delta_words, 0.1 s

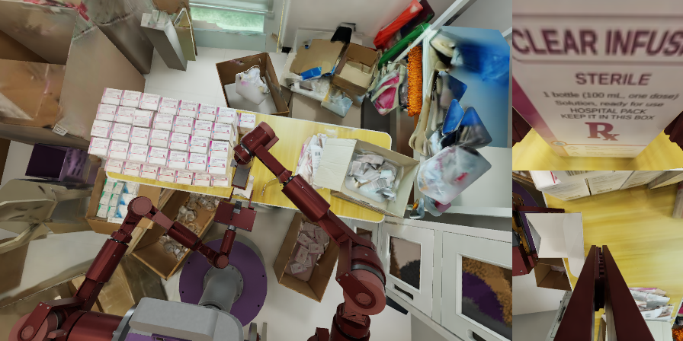R -33 832 114, 0 100 0, 27 0 96, 0. L -56 966 38, 26 26 93, 96 0 -26, 73. Camera 1022, 0 99 13, 100 0 0

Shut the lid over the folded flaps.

R right 1 down 24 away 5 tipaway 0 L right 1 near 2 tipaway 0 close 6
